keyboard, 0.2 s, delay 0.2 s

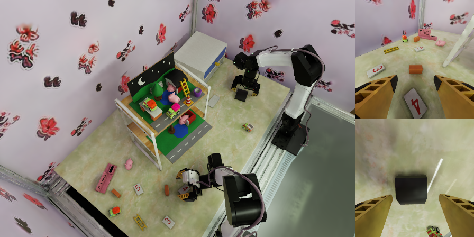R 359 990 767, 3 100 -1, 93 -3 -36, 85. L 5 967 252, -94 34 -9, -9 0 100, 71. Camera 1024, 0 86 52, 100 0 0

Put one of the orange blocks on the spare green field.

R> d9 r8 s5 i9 e3 l8 L> a10 f4 w3 i1
